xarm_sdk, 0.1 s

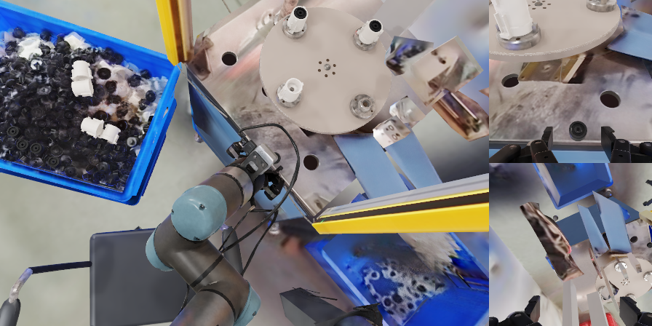R 263 -704 537, 48 3 -88, -2 100 3, 88. L 472 -232 70, 31 -60 -74, -88 -47 1, 59. Camera 342 -55 821, 17 -16 -97, -24 -96 11
right.set_servo_cartesian([263.4, -703.7, 536.8, 178.3, 28.5, -179.9])
right.set_gripper_position(850)
left.set_servo_cartesian([471.8, -231.5, 69.5, 179.6, -42.3, -61.6])
left.set_gripper_position(572)

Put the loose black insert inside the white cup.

left.set_servo_cartesian([467.1, -229.7, 61.6, 179.6, -42.0, -61.6])
left.set_gripper_position(567)
